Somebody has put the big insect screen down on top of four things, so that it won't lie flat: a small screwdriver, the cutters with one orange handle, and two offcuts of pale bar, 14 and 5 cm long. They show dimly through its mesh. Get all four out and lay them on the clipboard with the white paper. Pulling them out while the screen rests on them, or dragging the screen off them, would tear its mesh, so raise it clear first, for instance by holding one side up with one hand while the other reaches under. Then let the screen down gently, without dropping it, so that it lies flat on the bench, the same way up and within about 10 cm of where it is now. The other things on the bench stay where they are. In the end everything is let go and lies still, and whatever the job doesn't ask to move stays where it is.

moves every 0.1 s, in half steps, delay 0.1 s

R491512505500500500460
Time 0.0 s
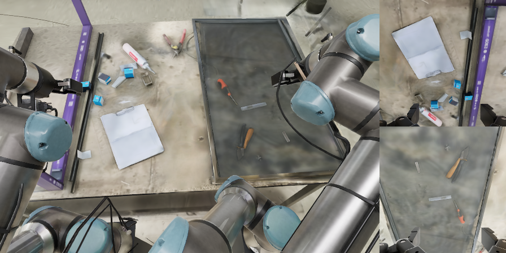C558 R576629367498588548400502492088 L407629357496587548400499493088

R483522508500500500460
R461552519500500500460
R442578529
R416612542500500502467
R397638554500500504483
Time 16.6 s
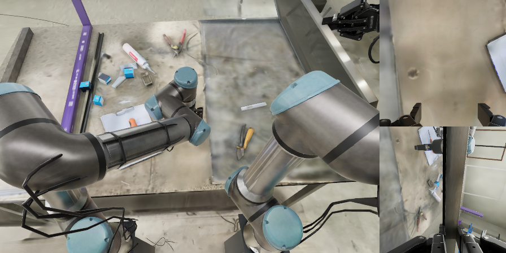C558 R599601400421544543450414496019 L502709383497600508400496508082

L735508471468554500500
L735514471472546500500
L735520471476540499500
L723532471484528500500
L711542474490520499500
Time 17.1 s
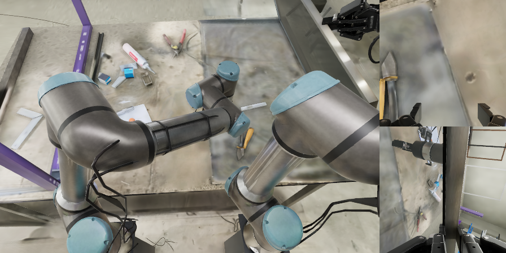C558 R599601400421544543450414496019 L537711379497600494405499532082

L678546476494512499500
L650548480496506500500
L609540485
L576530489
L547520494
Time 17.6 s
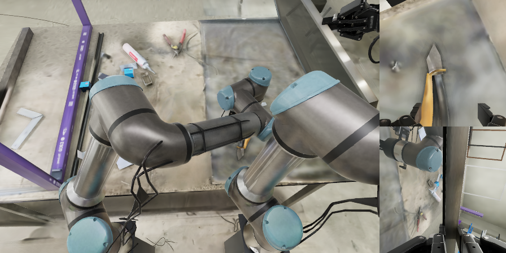C558 R599601400421544543450414496019 L560717376497600492407500537082

L527512495
L514506498
L508504499
L504502499
hold
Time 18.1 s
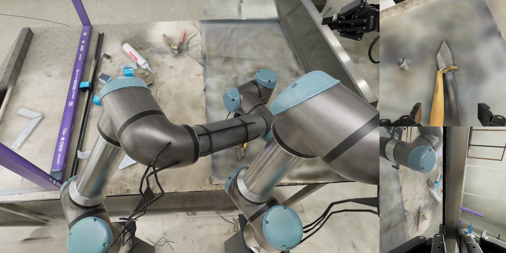C558 R599601400421544543450414496019 L563718376497600491407500537082

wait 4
L500514498
L500528496
L501550494
L499572492500502500500
L499574492
L497572492
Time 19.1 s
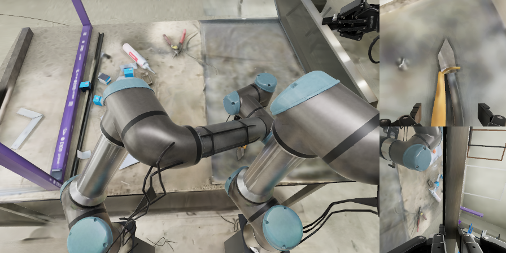C558 R599601400421544543450414496019 L564725375497600491407500537082

L497558494
L497544496
L498528498500502500460
L498516498500502500460
L498508500500500500460
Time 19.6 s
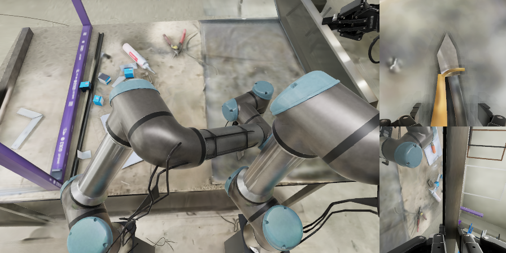C558 R599601400421544543450414496019 L564732374497600491407500538082

L498504500
L498500500500500500460
L498498500500500500460
L498496500500500500460
L498496500500500500460
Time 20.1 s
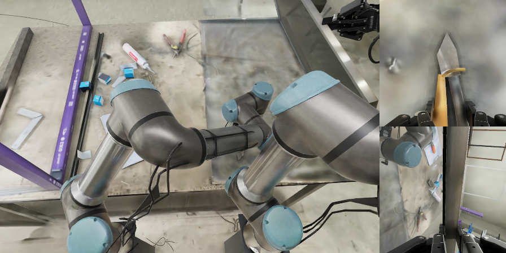C558 R599601400421544543450414496019 L564732374497600492407501538050

L498496500500500500460
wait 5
L498480502
L496464501
L483426504
L475388507
L430368509502498500490
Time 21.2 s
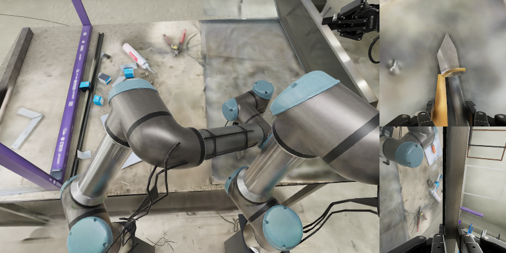C558 R599601400421544543450414496019 L562727374497600491407500538050

L390358512502496500490
L341386510502486500490
L306418508500480500490
L283450507500468500490
L272470506500458500490
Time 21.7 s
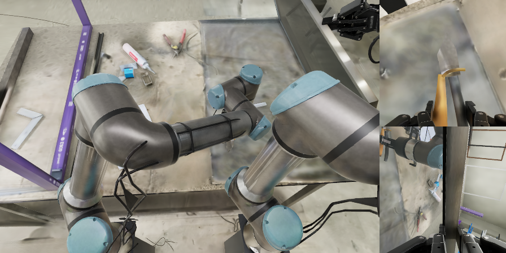C558 R599601400421544543450414496019 L539711375497600491405500531050

L266482503500450500490
L264488503500446500490
L262492503500444498490
L262494503500442498490
L262494503500442498490
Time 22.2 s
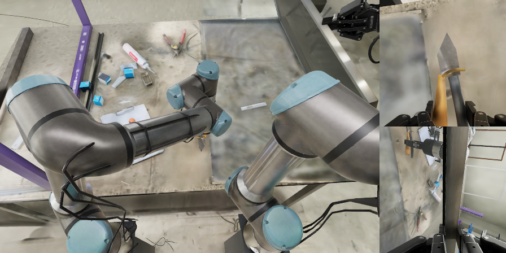C558 R599601400421544543450414496019 L507709376499600491400500507050

L262494503502442500490
L262494501502442500490
L262494501502442500490
L260494502500444500490
L260494502500446500490
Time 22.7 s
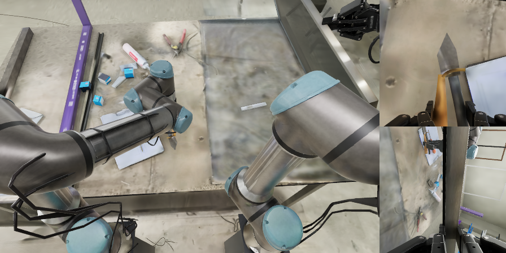C558 R599601400421544543450414496019 L471709377502600491403500477050

L260496502500454500490
L262496501500462500490
L268512501500474500490
L274530500502482500490
L317566499502490500490
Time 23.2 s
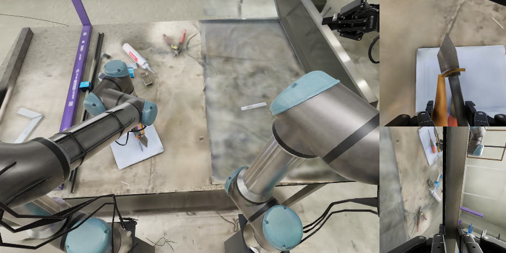C558 R599601400421544543450414496019 L436709377504600491410500457050

L357596500
L405606498
L444606499
L468584498
L484564498
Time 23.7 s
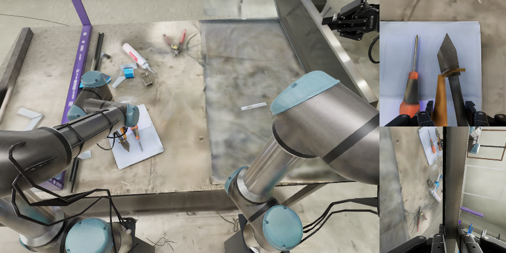C558 R599601400421544543450414496019 L419723377504600492411500455050

L492540499
L494522499
L496510500
L498504500
hold
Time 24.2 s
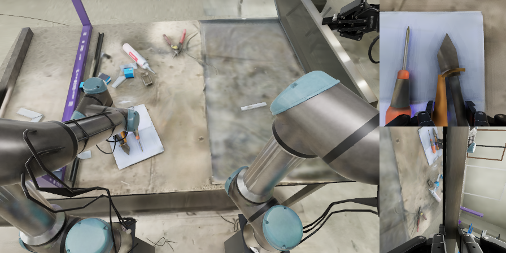C558 R599601400421544543450414496019 L418728377504600492411500455050

hold
hold
L498500500500500500520
L498498500500500500520
L498498500500500500520
L500498500500500500520
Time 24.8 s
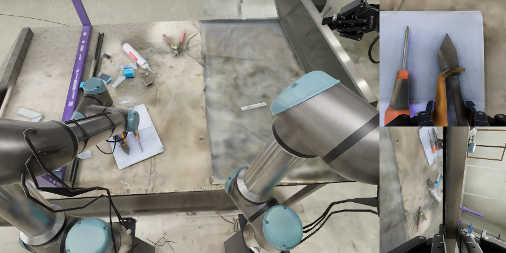C558 R599601400421544543450414496019 L418728377504600492411500455055

L500482502500500500514
L500464502
L509422507
L519388512
L567376525500496500483
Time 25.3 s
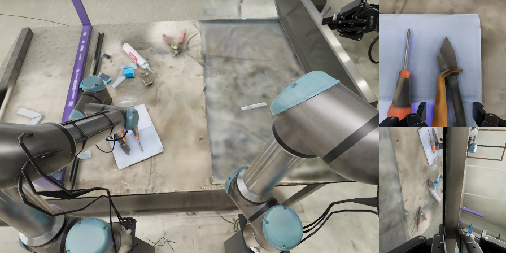C558 R599601400421544543450414496019 L418723377504600492411500455069

L612374536500492498483
L661406546500480498483
L697438555498470498490
L719466558499454496500
L730486559499442496500
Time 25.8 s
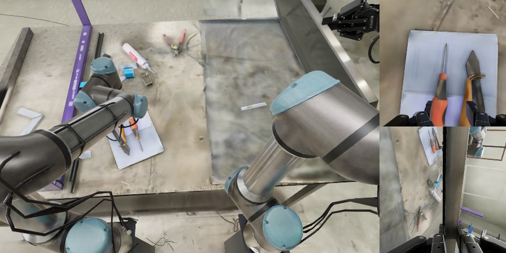C558 R599601400421544543450414496019 L441708385505600492417500445052

L736498560497432496500
L740502560499426496500
L742506562497422494500
L742506562497418494500
L742506562497418494500
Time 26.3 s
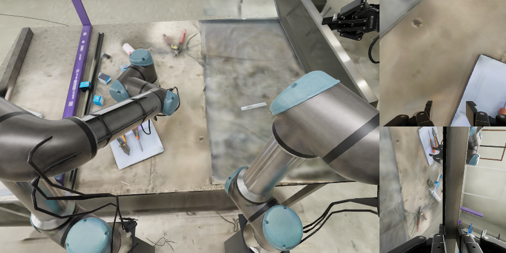C558 R599601400421544543450414496019 L477708395510599494443501418052

L742506561497416494500
L742508561497416494500
L742508561499416496500
L742508561499418496500
L742508561499418496500
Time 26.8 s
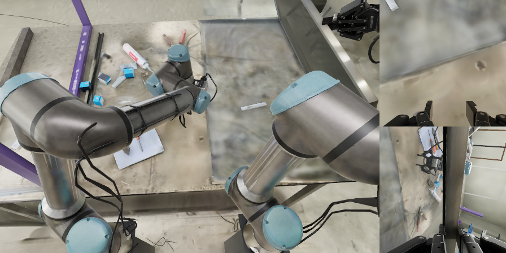C558 R599601400421544543450414496019 L509709403514599498480501402052

L740508560499424496500
L740508560499428494500
L740514560499440496500
L738520560499452496500
L729532557498466498500
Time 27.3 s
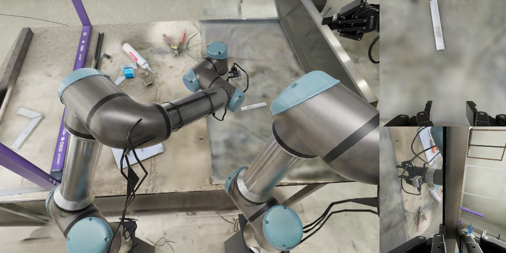C558 R599601400421544543450414496019 L544710413516599503516501401052

L717542553498478498500
L684548543498488500500
L655550535498494500500
L612542524
L579534516
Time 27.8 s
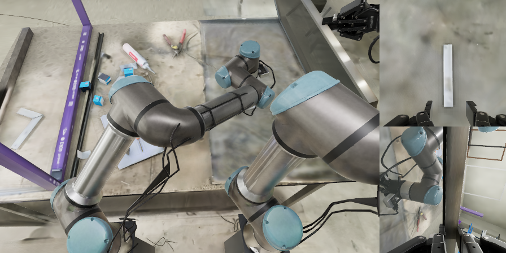C558 R599601400421544543450414496019 L574716421517599504525500403052

L547522510
L528514503
L516508502
L510506499
L506504499
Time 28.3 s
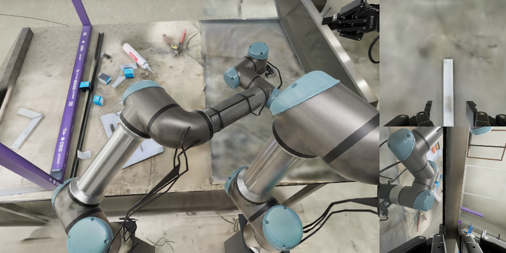C558 R599601400421544543450414496019 L578718422517599504526500403052

L504504499
L502502498
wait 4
L504514500
L508526501
L514550502
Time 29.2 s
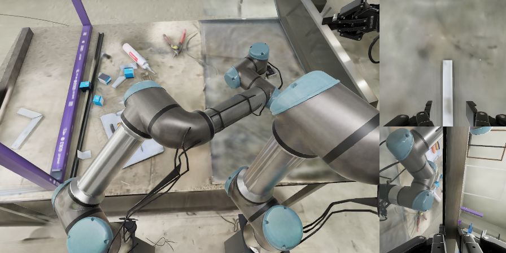C558 R599601400421544543450414496019 L579720422516599504526499403052

L518568502
L518570504
L516568504
L512554503
L510540503
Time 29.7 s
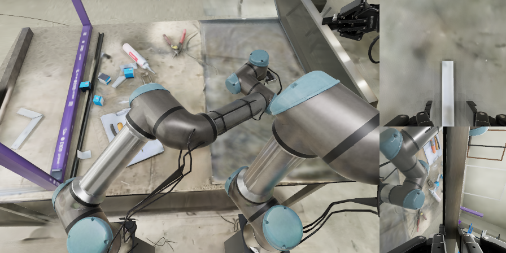C558 R599601400421544543450414496019 L581729422516599504526499403052

L506526503502500500460
L504514502502500500460
L502506502502500500460
hold
L500500500500500500462
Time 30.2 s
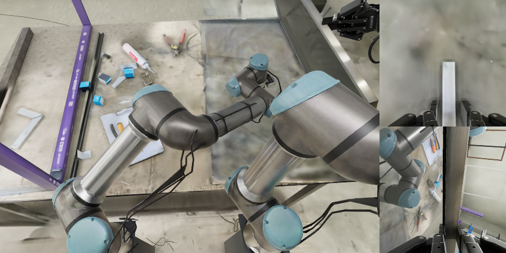C558 R599601400421544543450414496019 L582732422516599504526500403024

L500500500500500500476
L500500500500500500482
L500500500500500500482
L500500500500500500482
hold
L496484498
L492466497
L475428491
L461388487
L419368474500506498490
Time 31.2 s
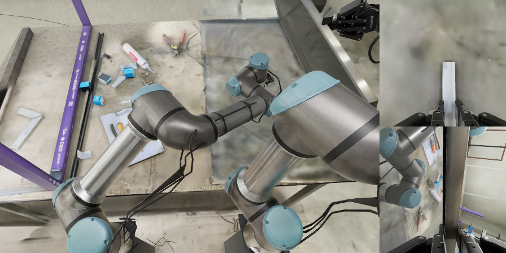C558 R599601400421544543450414496019 L580728421516599504526500403018

L380360461500512498490
L339386446500530498490
L311416434500544498490
L292446426500564498490
L280468420500580498490
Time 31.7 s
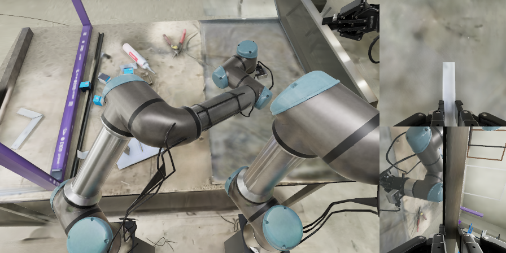C558 R599601400421544543450414496019 L559711414517599502512500401018

L273480415500592498490
L271486415500598498490
L269490415500602498490
L271492415500602498490
L271492415500604498490
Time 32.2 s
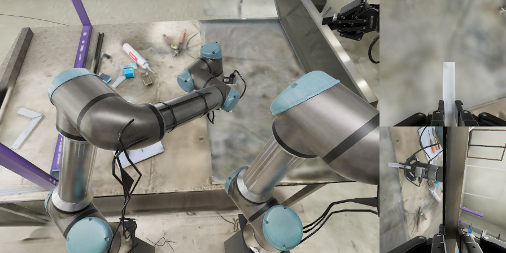C558 R599601400421544543450414496019 L525709402516598493464500407018

L269492413500604500490
L269492413500602500490
L269492413500600500490
L269494415500588498490
L269494415500576498490
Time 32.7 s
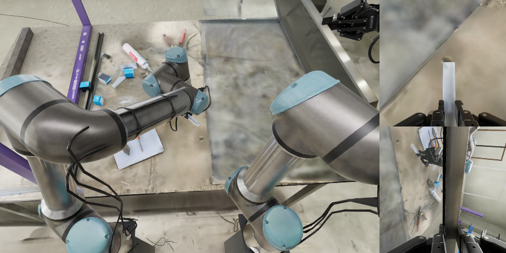C558 R599601400421544543450414496019 L491709389510598486422499438018

L276512418500556498490
L282532418500538500490
L325568434500522500490
L365600449500512500490
L413608467500506500490
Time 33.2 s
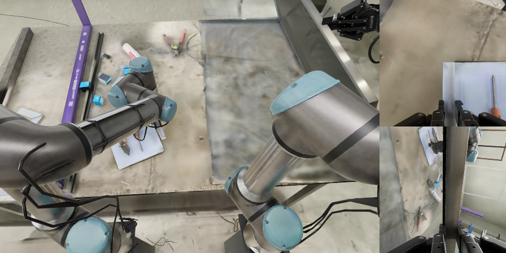C558 R599601400421544543450414496019 L460714378507598484409499458018

L448606479
L471586488
L487564494
L492540499
L496524500
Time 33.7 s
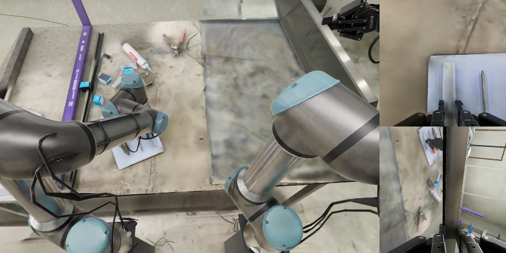C558 R599601400421544543450414496019 L454727375507598483409499459018

L498512502
L498506502
hold
hold
hold
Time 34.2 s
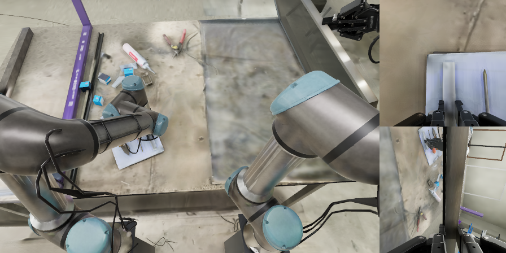C558 R599601400421544543450414496019 L453729375507598484409500459018

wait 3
L500498500500500500520
L500498500500500500520
L502498500500500500520
L502498500500500500520
L500480500500500500512
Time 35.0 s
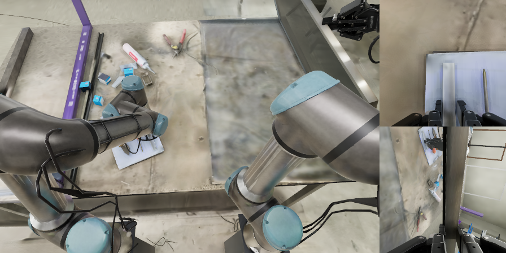C558 R599601400421544543450414496019 L453729375507598483409499459039

L500462502
L509420507
L519382510
L569372513500500498506
L619370513500502498506
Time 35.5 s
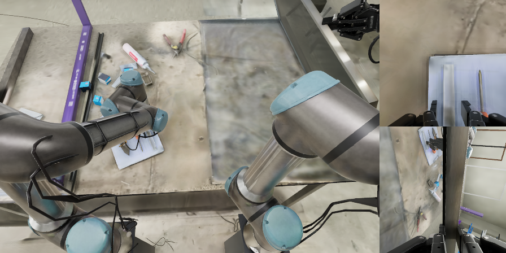C558 R599601400421544543450414496019 L455719376507598483409499459038

L670404511499502496506
L709438508497504496506
L731468507495506493500
L743490504493506493500
L750500503491508493500
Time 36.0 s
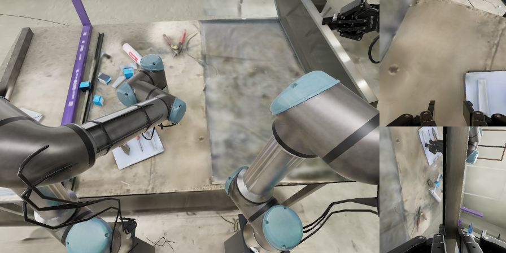C558 R599601400421544543450414496019 L482707378509598482408501461044

L752504503491508491500
L752506503491508491500
L754508501491508491500
L754510501491508491500
L754510501491508491500
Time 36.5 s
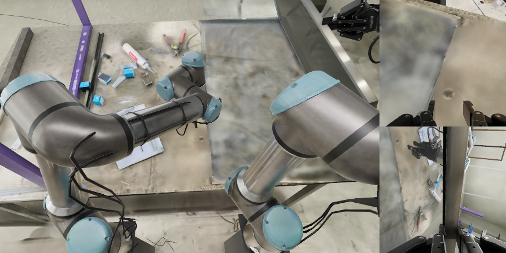C558 R599601400421544543450414496019 L520708379512597477407504465044

L754510501491508491500
L754510501491508491500
L754510501491508493500
L752510501491508493500
L752514501493508493500
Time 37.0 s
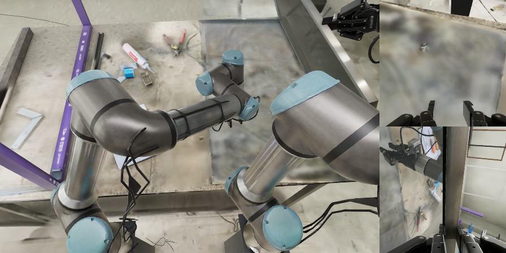C558 R599601400421544543450414496019 L561709380516595472405507469044

L750520503493506495500
L740532502495504495500
L729544502
L697550500
L667552501
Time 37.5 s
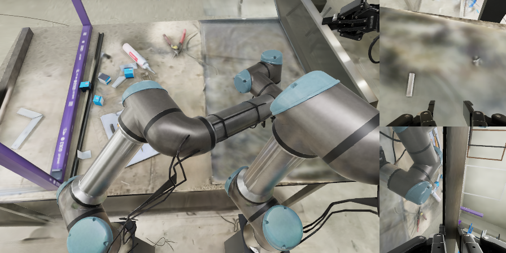C558 R599601400421544543450414496019 L596713381518594470405508471044

L621544499
L585536499
L551526498
L529516498
L514512498
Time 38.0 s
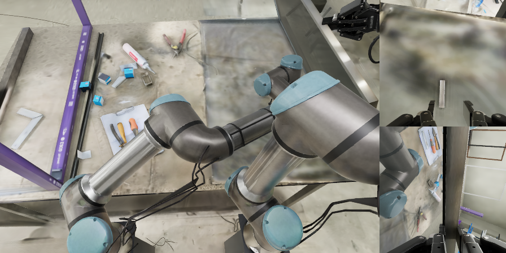C558 R599601400421544543450414496019 L609717382518594469405508471044

L508508497
L504506497
L502504496
hold
hold
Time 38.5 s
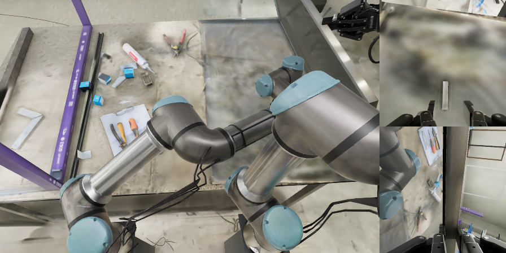C558 R599601400421544543450414496019 L610718381518593469405508471044

hold
hold
hold
hold
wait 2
L500496502
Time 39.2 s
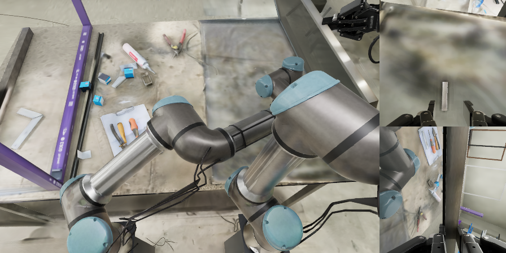C558 R599601400421544543450414496019 L610719381517593469405508471044

L502496502
L504508499
L509522495
L516544488
L519568480
L517578476
L515576476
L512562481
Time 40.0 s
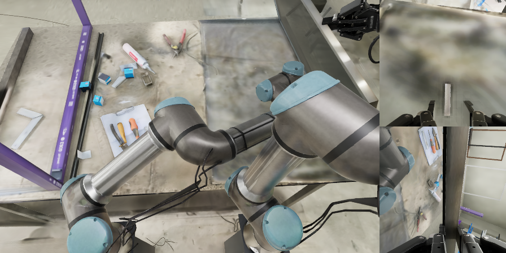C558 R599601400421544543450414496019 L612726379518593469405509471044

L508548485
L505534489500500502460
L503524492500500502460
L501518494500500502460
L499514496
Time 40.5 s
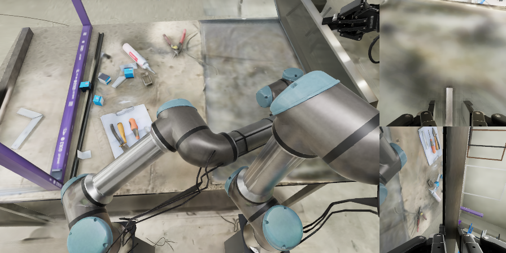C558 R599601400421544543450414496019 L613730378518594469405509471030

L498510498500500502471
L498508498500500502485
L498506498500500502493
L498506498500500502493
L498506498500500502493
L498506498
L498506498
L498506500
L498506500
L498506500
L494488503
L489472507
L472432517
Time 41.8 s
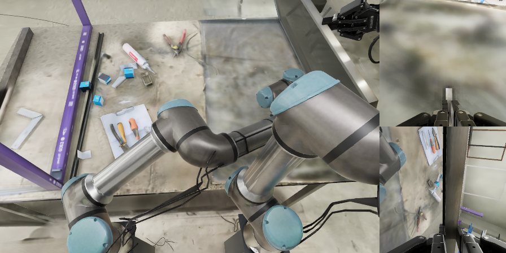C558 R599601400421544543450414496019 L613730377517594469405508471008

L454392527
L408368539
L367362546
L321394546
L291426544500498498492
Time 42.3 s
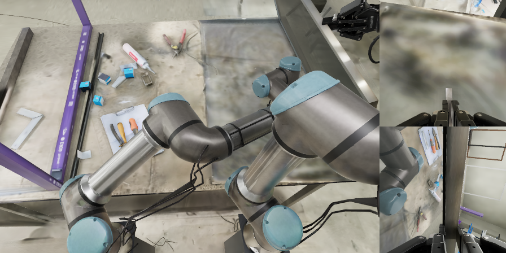C558 R599601400421544543450414496019 L601715382517594469405507471008

L271454540500496498492
L259474538500494498492
L254484536500492498492
L252490535500492498492
L250492533500490498492
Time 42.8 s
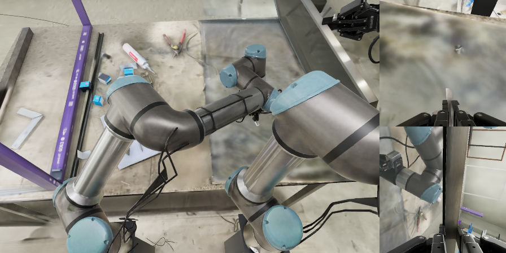C558 R599601400421544543450414496019 L566709388518594470406508468008

L250494533500490500492
L250494533500490500492
L250494535500490500492
L252494535500490500492
L252494535500490500492
